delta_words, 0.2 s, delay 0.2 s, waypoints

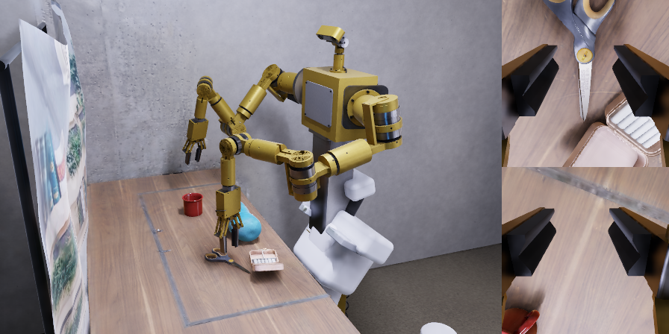R -281 736 2109, -20 95 24, 76 0 65, 44. L -77 840 1466, 0 100 0, 67 0 74, 45. Camera 907, 0 34 94, 100 0 0

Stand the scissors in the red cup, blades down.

R near 1 tipaway 0 open 2 L down 50 near 4 ccw 1 open 1
